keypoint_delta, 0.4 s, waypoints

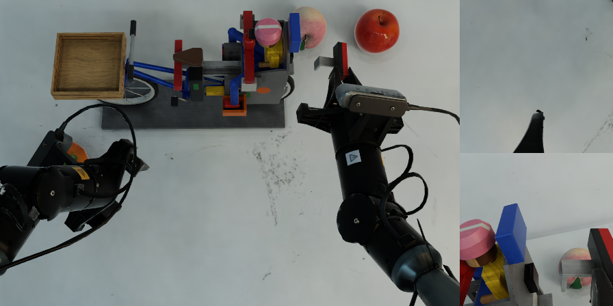R 157 708 369, -5 23 97, 97 25 -1, 13. L -153 800 243, 33 89 31, 57 -45 69, 68. Camera 934, 0 94 34, 100 0 0

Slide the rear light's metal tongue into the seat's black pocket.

R475495538522515497498498498 L474516500482510512421498529
